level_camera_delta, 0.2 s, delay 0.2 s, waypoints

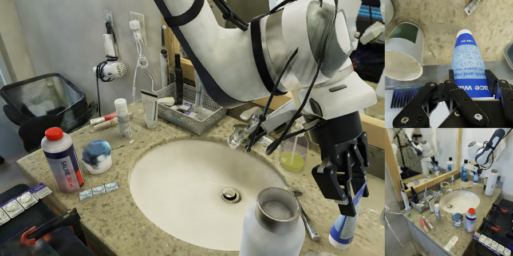R 261 371 332, 35 87 -34, 71 -1 70, 50. Camera 523, 0 57 82, 100 0 0

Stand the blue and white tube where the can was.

R527541498498498500460
